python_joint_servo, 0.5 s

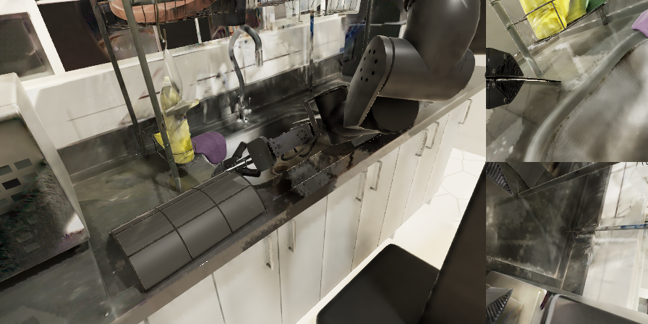R joints 34 -9 -60 -137 -4 39 75, 264 -452 278, 75 30 -60, 38 -93 1, 103. L joints 23 31 -23 -100 -64 70 -6, 285 508 47, 56 71 -42, -58 -2 -82, 4. Camera -272 788 462, 71 -47 -53, -60 -80 -10
right.servo_j([0.599, -0.150, -1.039, -2.391, -0.065, 0.688, 1.303])
right.gripper.move(0.103)
left.servo_j([0.407, 0.538, -0.401, -1.742, -1.121, 1.216, -0.105])
left.gripper.move(0.004)

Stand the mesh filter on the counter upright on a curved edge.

left.servo_j([0.469, 0.570, -0.391, -1.830, -1.138, 1.245, -0.133])
left.gripper.move(0.000)
